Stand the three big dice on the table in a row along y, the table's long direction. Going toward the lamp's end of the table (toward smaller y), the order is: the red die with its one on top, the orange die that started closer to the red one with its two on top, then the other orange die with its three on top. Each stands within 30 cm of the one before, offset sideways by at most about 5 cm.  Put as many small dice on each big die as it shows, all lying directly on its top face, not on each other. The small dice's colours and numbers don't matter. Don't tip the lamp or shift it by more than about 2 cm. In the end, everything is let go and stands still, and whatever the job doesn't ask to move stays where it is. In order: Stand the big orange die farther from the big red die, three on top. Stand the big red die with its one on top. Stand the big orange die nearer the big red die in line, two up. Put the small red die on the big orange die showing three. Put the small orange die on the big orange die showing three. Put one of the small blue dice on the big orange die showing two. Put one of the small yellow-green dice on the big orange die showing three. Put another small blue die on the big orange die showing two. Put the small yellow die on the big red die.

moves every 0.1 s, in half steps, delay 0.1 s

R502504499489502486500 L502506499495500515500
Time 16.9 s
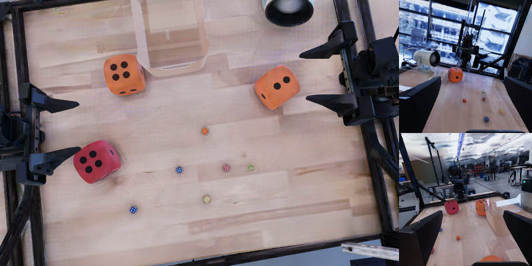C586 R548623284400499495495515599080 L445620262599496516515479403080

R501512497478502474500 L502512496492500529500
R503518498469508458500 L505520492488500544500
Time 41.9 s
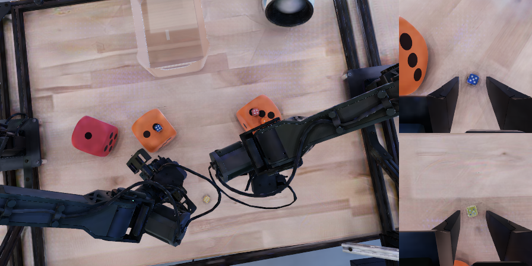C586 R531671241503597474401500488033 L485671239536586535568501426033

R502516499 L506514501
R501512497 L504510502
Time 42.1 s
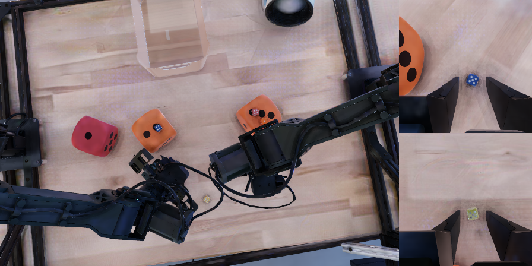C586 R532673240504597474401500487033 L486672239535587534568501427033

R500510500 L502508503
R502506499500498500467 L501504502500500500467
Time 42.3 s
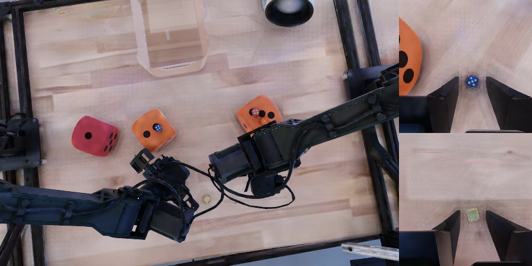C586 R532674240504597475401500487033 L486673239535587534568501427033

R501502502500500500467 L500504500500500500467
R500502500500500500479 L500502500500500500479
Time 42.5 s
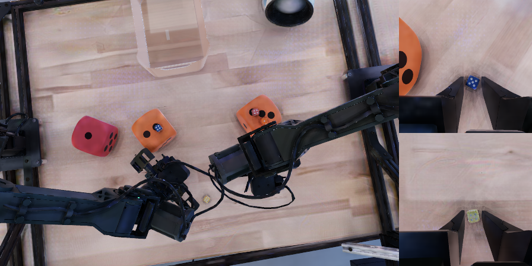C586 R532674240504597475401500487022 L486674239535587534568501427021

R501502502500500500486 L500500500500500500484
R501502502500500500486 L500500500500500500485
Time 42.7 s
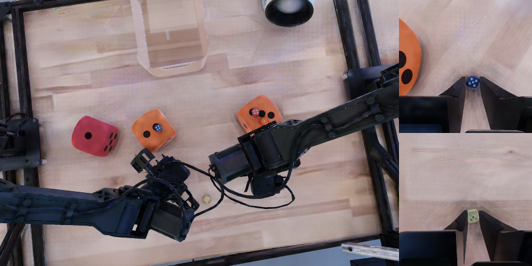C586 R532674240504597474401500487015 L486674239536587534568501427016

R500500500500500500486 L500500500500500500484
R500476500 L500480500
R501454502500504500490 L498458501
R505418523500518500490 L490426514500504500490
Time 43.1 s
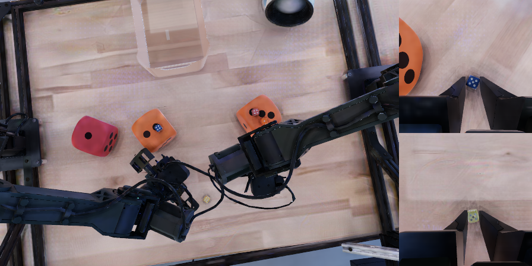C586 R532672240504597474401500487015 L486671239535587534568501427016

R513400546500530500490 L477404527500508500490
R518404576500534500490 L459404550500512500490
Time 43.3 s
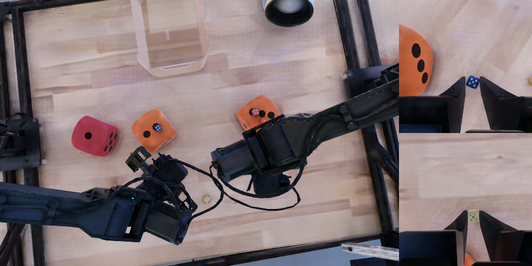C586 R532663243502597474400500494015 L485663241536587534567501426016

R521420600500534500490 L443418567500512500490
R525444617500534500490 L434442578500512500490
